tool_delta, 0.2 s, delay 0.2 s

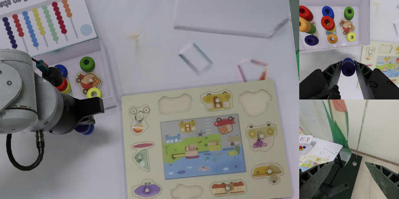R 409 531 185, -29 58 76, 94 0 35, 78. L -219 794 182, 14 99 4, 98 -15 16, 30. Camera 858, -12 95 28, 99 12 0

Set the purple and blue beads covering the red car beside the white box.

L497496533500499500492
